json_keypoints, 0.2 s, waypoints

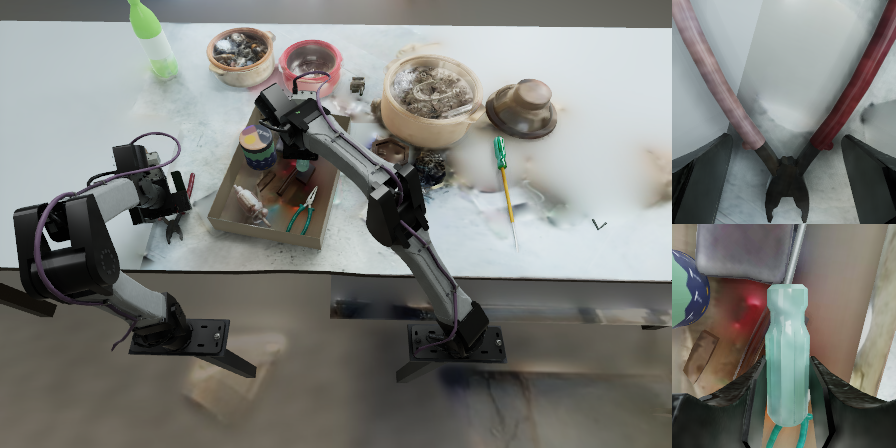R 438 51 101, 60 -1 -80, -4 -100 -2, 31. L 307 399 18, 45 16 -88, 33 -94 0, 86. Camera -150 -46 845, 46 1 -89, 2 -100 0
{"right": {"points": [366.9, 52.5, 197.7, 439.6, 76.2, 101.7, 437.3, 25.4, 100.9]}, "left": {"points": [253.2, 379.1, 123.3, 325.1, 348.7, 17.9, 289.7, 448.5, 18.2]}}

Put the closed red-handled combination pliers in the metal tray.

{"right": {"points": [365.6, 52.2, 196.0, 438.1, 58.2, 100.1, 437.0, 38.2, 100.1]}, "left": {"points": [253.2, 379.0, 123.3, 325.2, 348.2, 17.9, 289.6, 448.8, 18.2]}}
